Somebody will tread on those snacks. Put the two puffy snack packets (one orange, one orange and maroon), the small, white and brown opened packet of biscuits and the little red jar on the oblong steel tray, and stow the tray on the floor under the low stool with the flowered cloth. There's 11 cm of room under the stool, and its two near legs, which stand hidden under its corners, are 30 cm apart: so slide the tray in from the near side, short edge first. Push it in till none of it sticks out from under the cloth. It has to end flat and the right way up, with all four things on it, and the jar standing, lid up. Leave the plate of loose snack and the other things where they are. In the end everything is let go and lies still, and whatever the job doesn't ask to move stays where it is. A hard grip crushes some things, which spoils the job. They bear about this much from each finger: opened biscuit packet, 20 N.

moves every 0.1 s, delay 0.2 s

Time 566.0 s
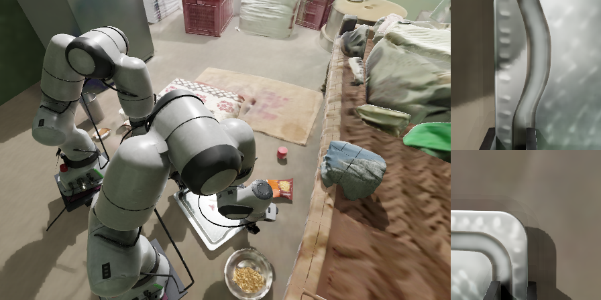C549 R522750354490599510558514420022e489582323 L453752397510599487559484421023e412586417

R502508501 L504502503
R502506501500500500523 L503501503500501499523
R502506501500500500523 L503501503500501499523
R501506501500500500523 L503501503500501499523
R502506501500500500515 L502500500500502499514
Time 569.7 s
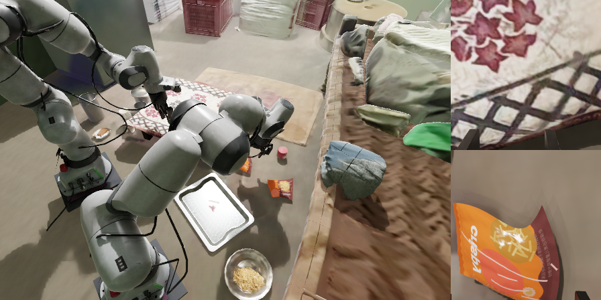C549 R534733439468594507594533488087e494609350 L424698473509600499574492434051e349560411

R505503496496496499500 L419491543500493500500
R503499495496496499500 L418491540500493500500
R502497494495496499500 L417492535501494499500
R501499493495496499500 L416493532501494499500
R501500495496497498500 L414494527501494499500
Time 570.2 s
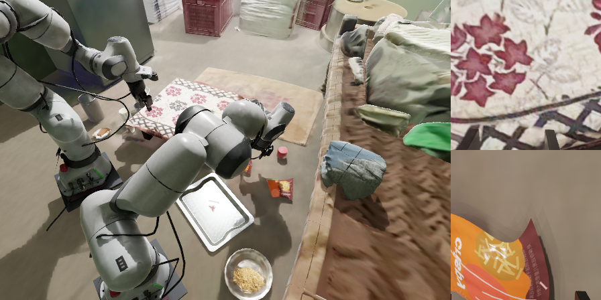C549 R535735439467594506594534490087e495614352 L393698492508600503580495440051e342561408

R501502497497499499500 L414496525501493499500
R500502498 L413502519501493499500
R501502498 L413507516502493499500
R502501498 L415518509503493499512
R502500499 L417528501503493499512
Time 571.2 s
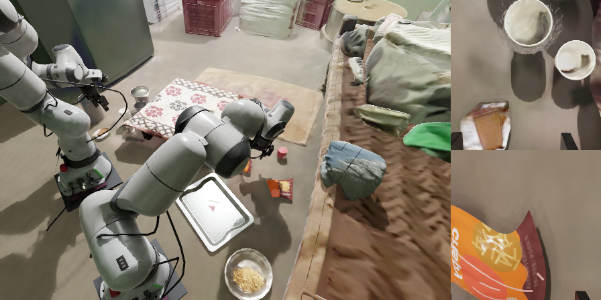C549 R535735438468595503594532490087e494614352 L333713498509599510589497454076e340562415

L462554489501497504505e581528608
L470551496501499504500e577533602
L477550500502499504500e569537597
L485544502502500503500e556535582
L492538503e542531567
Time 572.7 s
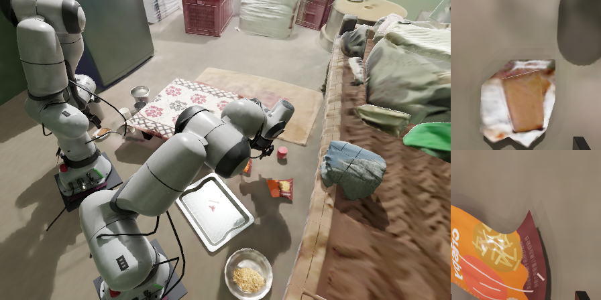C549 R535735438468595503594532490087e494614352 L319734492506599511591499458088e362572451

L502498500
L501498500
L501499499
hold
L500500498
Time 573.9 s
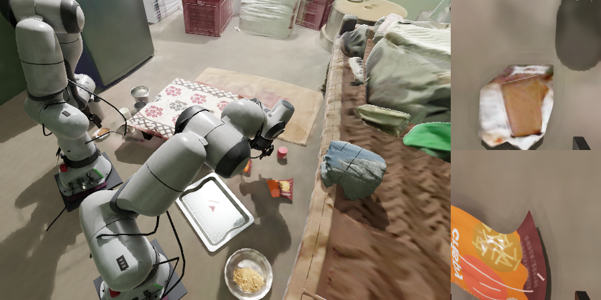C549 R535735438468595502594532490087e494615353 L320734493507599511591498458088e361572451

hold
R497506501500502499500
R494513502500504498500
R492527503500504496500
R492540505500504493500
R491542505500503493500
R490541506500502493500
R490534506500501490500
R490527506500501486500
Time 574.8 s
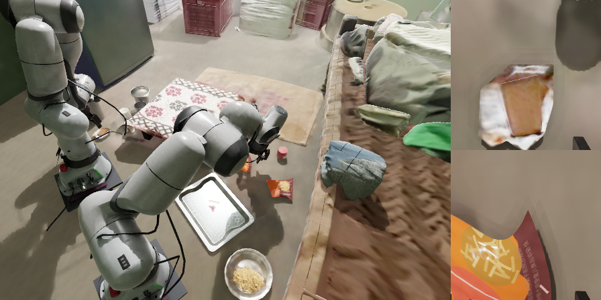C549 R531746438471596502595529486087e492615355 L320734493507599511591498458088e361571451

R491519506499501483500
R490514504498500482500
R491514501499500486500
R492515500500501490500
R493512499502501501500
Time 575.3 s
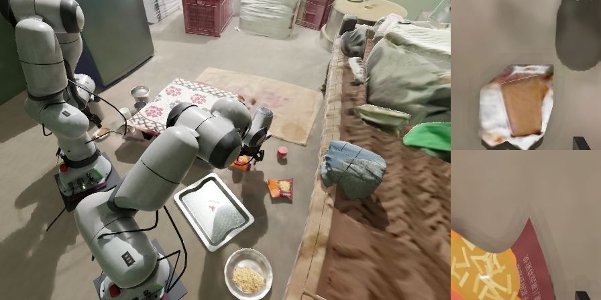C549 R528749440488599499598512487088e488614359 L320734493507599511591498458088e361571451

R494508498503501509500
R494505499504501516485
R494501500505501522485
R498499504506500525475
R501500507507500525484
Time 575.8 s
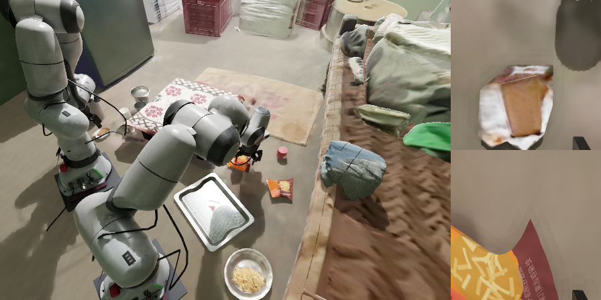C549 R526748438480598500597520485075e489614357 L320734493507599511591498458088e361571451

R501500511507500525475
R500499515508501524482
R500498517507501519481
R500498518507501515490
R499494517506501510462
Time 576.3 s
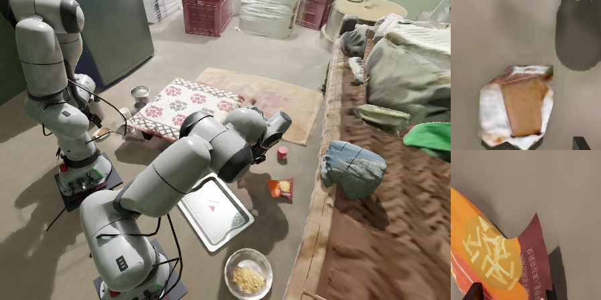C549 R527745436454589502588546486046e497621353 L320734493507599511591499458088e361571451

R498489516506501506471
R499480514505501504463
R500471512505501503472
R493458502504502503481
R487446493503503503490
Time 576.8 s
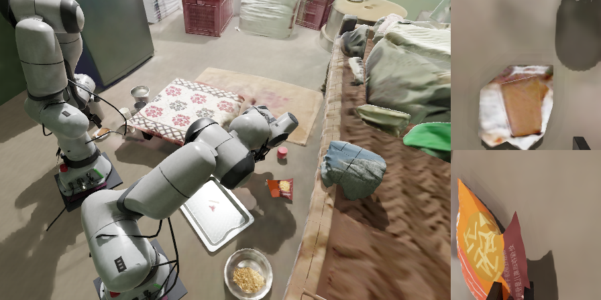C549 R527742438449586504585552487009e498623351 L320734493507599511591499458088e361571451

R471452473503507502500
R469465468502507502500
R453476451501511501500
R441484439501513500500
R430486428501515499499
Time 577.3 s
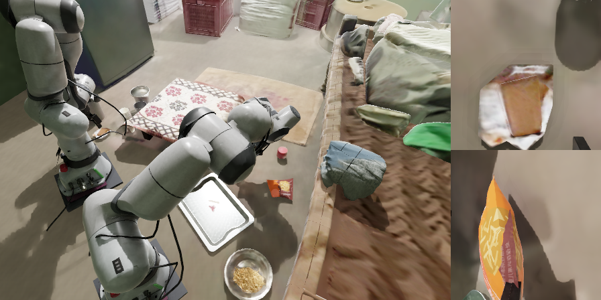C549 R520728432447584510582554482000e495606344 L320734493507599511591499458088e361571451

R423484419501515499499
R416486409499515499499
R411489403498514499499
R412492402498514498499
R422490409498514496499
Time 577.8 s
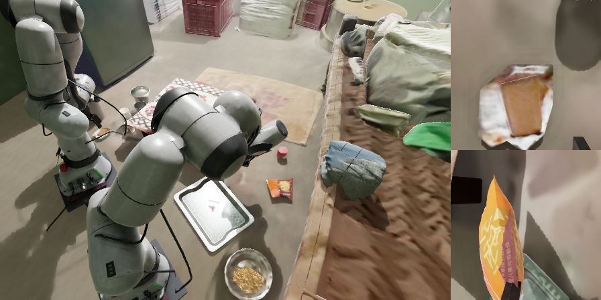C549 R499723413447582521576557469000e486585331 L320734493507599511591498458088e361571451

R435486417499514494500
R450488430499512493499
R461491440499511492500
R477501458499507492500
R489510473500503493500
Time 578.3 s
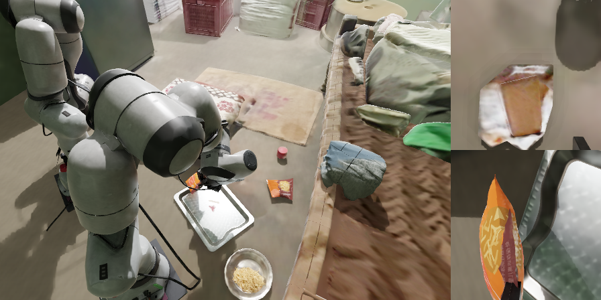C549 R472721385449581528568558455000e467569321 L320734493507599511591498458088e361571451

R499510487500501494500
R504507497501500496500
R505504503501500497500
R506503505502500497500
R505503505502500497500
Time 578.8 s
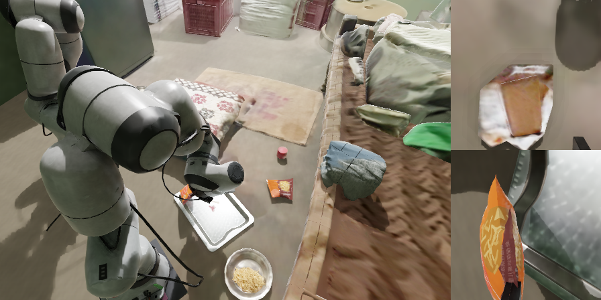C549 R468723378453584528569555453000e460565320 L320734493507599511591498458088e361571451

R505502505502500497500
R504502504
R502502503
R501501502
hold
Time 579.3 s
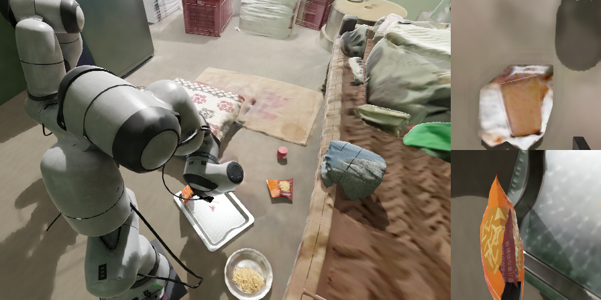C549 R469724378455584529570554454000e460565320 L320734493507599511591498458088e361571451

hold
hold
hold
R506508495504496507500
R511516488507492514500
R515525481511488522500
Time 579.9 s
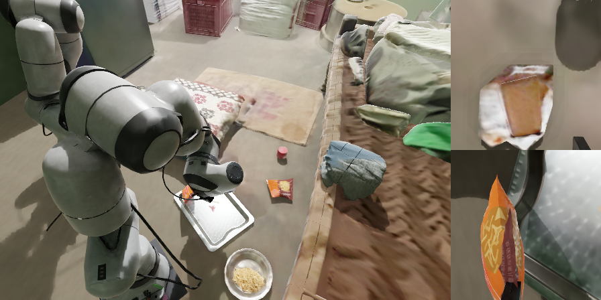C549 R469724379455584530571554454000e465567319 L320734493507599511591498458088e361571451

R519532477513487528500
R516538482511490524500
R511542488508493518500
R502538495504495511500
R495529499501495507500
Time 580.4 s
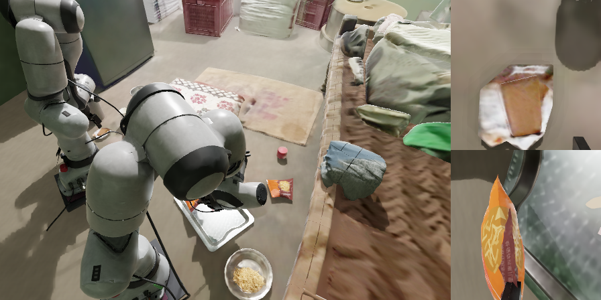C549 R476735372434567534560574471000e486579316 L320734493507599511591498458088e361571451

R495517499500495504500
R499510495499496501500
R502506492498496500531
R503505489497496500531
R507505487497496500537
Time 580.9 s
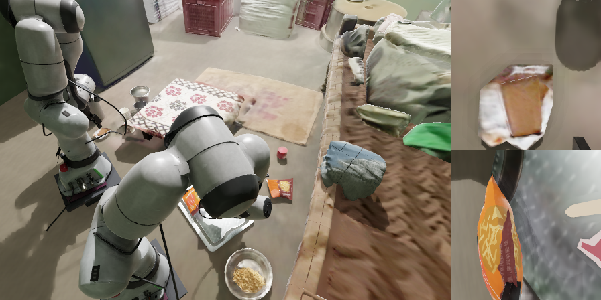C549 R476740374431563536557578474007e497589316 L320734493507599511591498458088e361571451

R510505485497496500528
R513501483497496501524
R516497481497497501515
R517487481497497502515
R517477480497497502508
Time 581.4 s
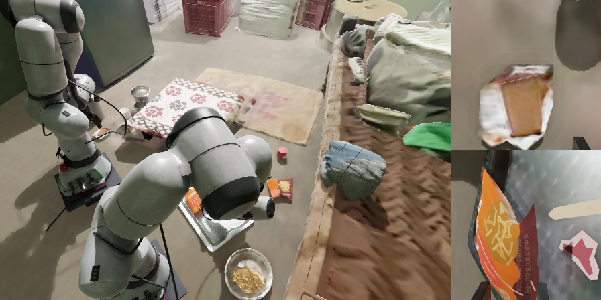C549 R481742372432564535559577474045e497588315 L320734493507599511591499458088e361571451

R520463486496495498508
R524451491495494494500
R543457503492490482508
R560466513490487472507
R571476522488485464511
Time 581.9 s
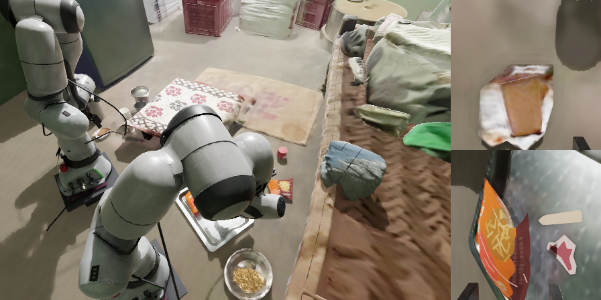C549 R491734371435568534564573477056e493584316 L320734493507599511591499458088e361571451

R576485528487484460506
R578490530488484459510
R581493528488485459506
R585495526489486460511
R587495526490486460506
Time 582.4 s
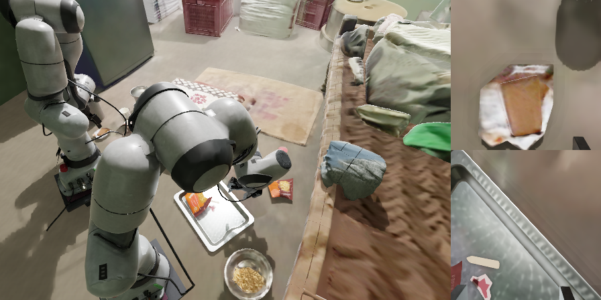C549 R523729385477596514596525488074e482578325 L320734493507599511591499458088e361571451

R584496527491487461509
R581499528491488463505
R568507524492490469509
R558513521493491473500
R540520514495494482500
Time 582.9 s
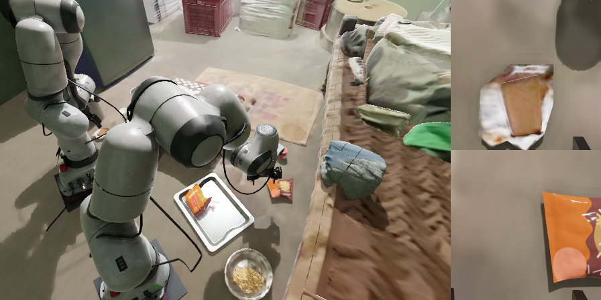C549 R552728395521598505598479504086e479582338 L320734493507599511591499458088e361571451

R527523507496497489500
R517516503497499494500
R514507500498500496500
R512499499499500496500
R509495499499500497500
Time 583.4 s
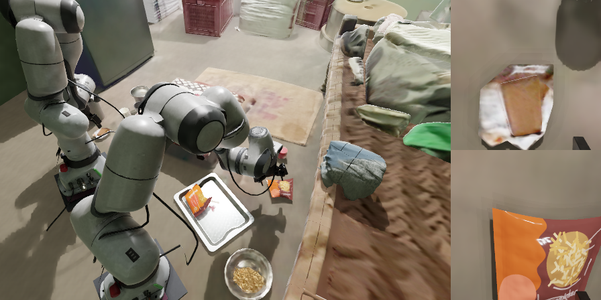C549 R558735398530595504595470509088e479589347 L320734493507599511591499458088e361571451

R507494498499500497500
R506495498498500497500
R504496498
R502497499
hold
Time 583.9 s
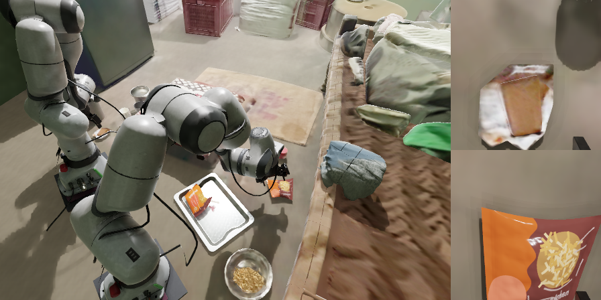C549 R560734398533594503594467509088e479590348 L320734493507599511591499458088e361571451

hold
hold
hold
hold
hold
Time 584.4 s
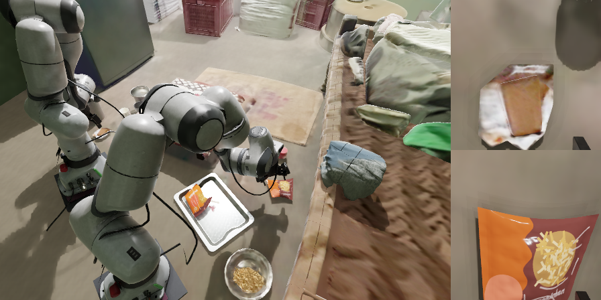C549 R561734398533594503594466509088e479591349 L320734493507599511591499458088e362572452

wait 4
R498510503500500502500 L502512504500503500500
R498520507 L503525509500506500500
R501534508500500504500 L505539512500506500500
R504546508500500506500 L504550514500505500500
R510547507501500506500 L501552512500503500500
R514544506501500506500 L499550510
R518535506501500509500 L497541509
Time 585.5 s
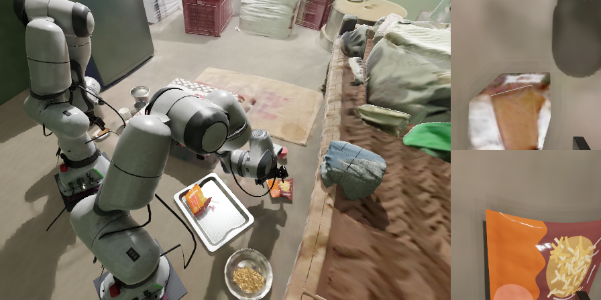C549 R560743399530595501595470510088e483595350 L322743494505599511590500456088e366579460

R519528508501500513500 L498533508501503498500
R518519510501500516500 L498522508502503497500
R517514510501500518500 L499513508502502497500
R510512509502499514500 L501507508503502497484
R504512510503499509500 L502505507503502497484
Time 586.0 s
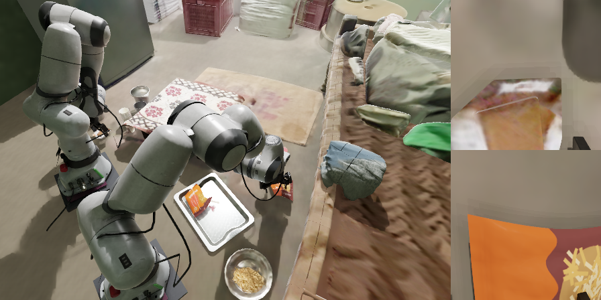C549 R566751398516599498598485509088e494605347 L321753495504600508589500455086e370589470

R498512510503499506500 L504504506503502497487
R495510510503499504500 L504504506503502497500
R494508510503499504500 L503504505503501497500
R495507508503499504500 L503503504502501497500
R496506506502499503500 L502502502
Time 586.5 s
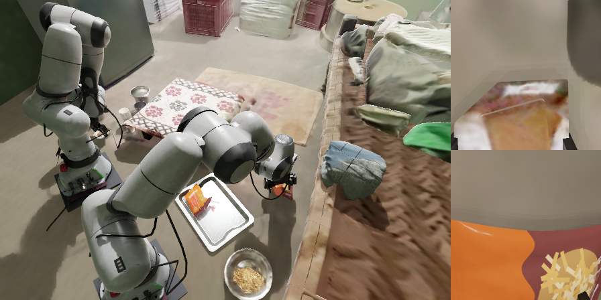C549 R568753399511599499599489510088e498608344 L321754496506599511589500455072e370590471

R497506503 L501501501
R497505501
R497505500
R497504500
R498498500501500494500
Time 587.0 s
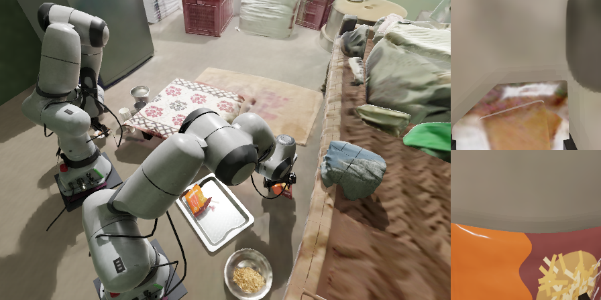C549 R567753400510600500599490510088e498608344 L322754497508599512589499454072e368590471

R498493500501500488500 L499500498
R498489500502500482485 L499497498
R497485497501501477485 L499494498
R495481496501501475475 L499484498
R493482494502501474484 L499474498
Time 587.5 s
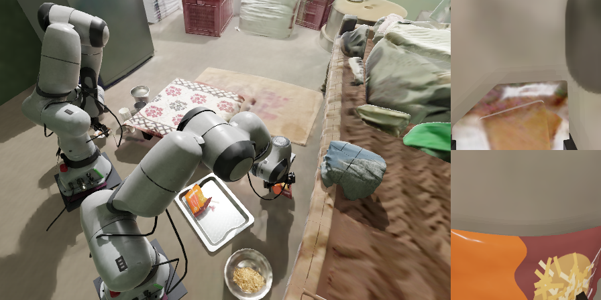C549 R569753402521598502597479510076e493608349 L322754497508599512589499454072e368589470

R493482494503501475475 L499457498
R495483494503501476482 L499443497
R496483495503501482480 L502441496
R496484496503501486489 L506445495
R499480497504501491461 L508460493
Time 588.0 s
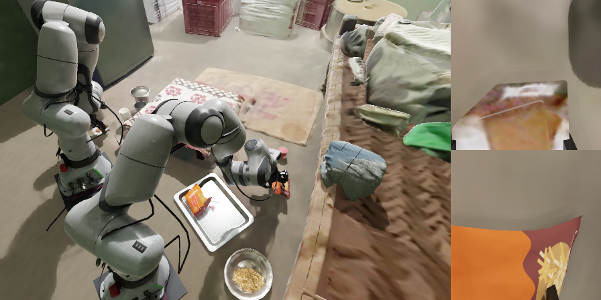C549 R567749402548587503587452511047e476608365 L320745498507599509588499452072e366584465

R500477496504501495466 L508474492
R499470496504502498462 L506484492
R497463495504502499466 L503489493
R489451492503506500468 L501491494
R482439489503509500470 L500491495
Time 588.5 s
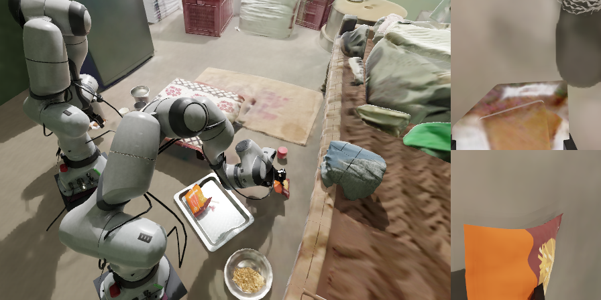C549 R569745402555584504583445511029e465609370 L321738498509599511588498453072e363575456

R465443480503526500472 L501492497
R451449473503542500473 L502493498
R438461467504553500473 L501496499
R431470466504557500490 L500498500
R433475462504559499490
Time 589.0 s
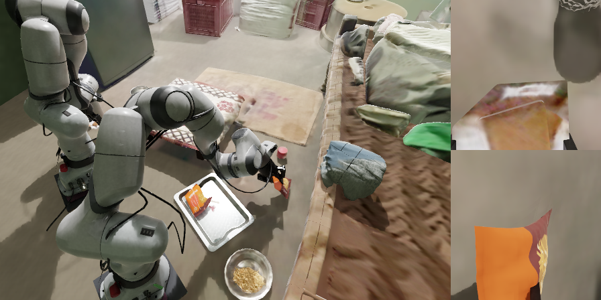C549 R561732396554583485582444485026e454601369 L322735496507599511589499454072e363574454

R439476459504560498490
R444475459504560497490 L499502501
R446474461504560497490 L499502501
R447474464504560496490 L499502501
R446474466504561496490 L499502501
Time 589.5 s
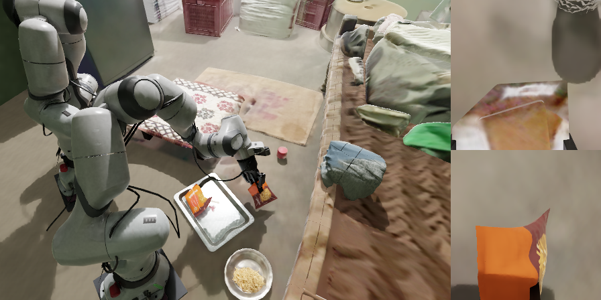C549 R533729381527582450545443432026e439596369 L322735496507599511589499454072e362573453

R445475468504561496490 L499502501
R444476468503561496490 L499502501
R443476468503561497490 L499502501
R442477467503562497490 L499502501
R443478467503560497490 L499502501
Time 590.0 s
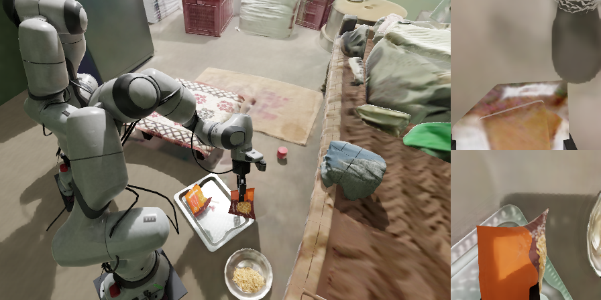C549 R515727372493582443492443419025e439592366 L322735496507599511589499454072e362573453

R443478467503559498490
R450482472503552499490
R455486477503546499490
R466495484502532500490
R475503489502520500490
